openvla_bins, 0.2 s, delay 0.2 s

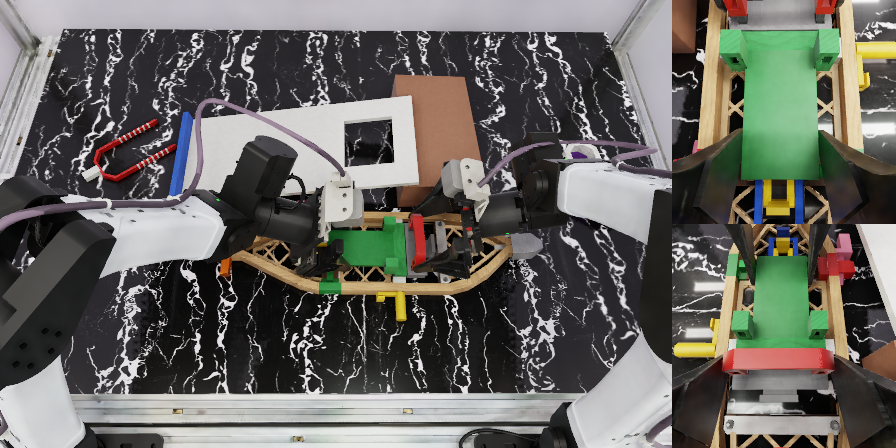R 124 22 732, -94 15 29, -1 -89 45, 82. L 13 34 755, 86 23 46, -1 90 -44, 58. Camera 724, 1 -45 -89

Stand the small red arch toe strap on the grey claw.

128 130 132 129 128 128 205 127 128 128 128 128 128 132
